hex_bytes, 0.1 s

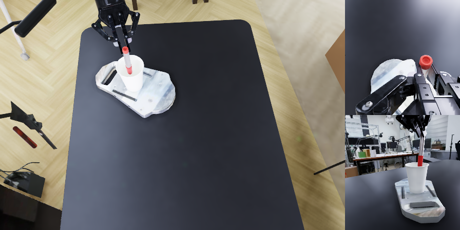R -134 595 503, 23 74 -64, -95 2 -32, 16. Camera 836, 0 89 45, 100 0 0

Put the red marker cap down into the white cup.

7C8801849800800800FFD
